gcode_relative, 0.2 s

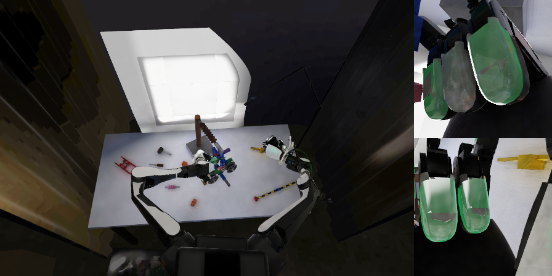R 610 -335 112, 63 -9 -77, -16 -99 -1, 44, tips 44 111 76, 49 41 81, 24 79 11, 36 79 -5, 51 78 -21. L 455 16 136, 47 -77 -42, 56 63 -53, 19, tips 23 -97 66, 22 -49 70, 16 -78 7, 32 -76 -5, 50 -74 -17. Camera -192 45 1306, 56 2 -83, 3 -100 0

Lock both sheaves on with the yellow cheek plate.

T1 G91 G1 X-1.6 Y1.5 Z-1.9 A0.0 B0.3 C0.1 S40.7
T2 G91 G1 X0.0 Y0.0 Z0.0 A0.0 B0.0 C0.0 S4.1
